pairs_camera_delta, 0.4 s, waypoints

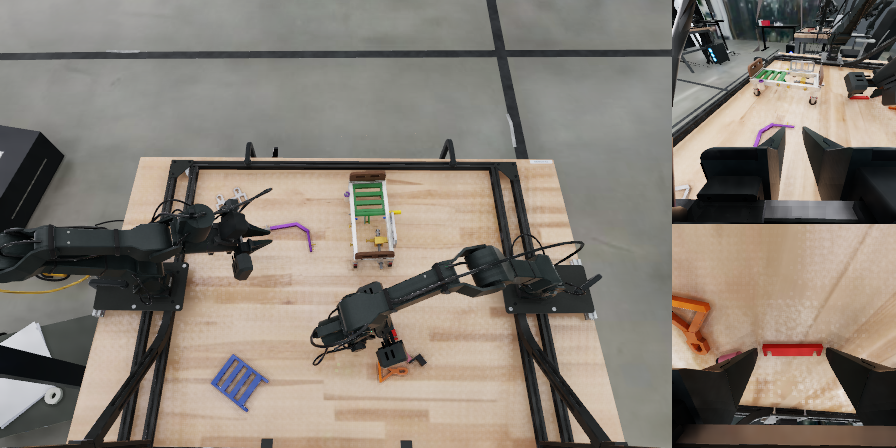R 130 247 994, 37 31 87, -28 -86 43, 78. L -165 32 978, 85 -2 52, 29 85 -44, 19. Camera 1017, 0 -44 -90

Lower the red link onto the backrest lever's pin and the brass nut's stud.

R: position x=+0 y=+1 z=+2 grip=-42 | L: grip=-1
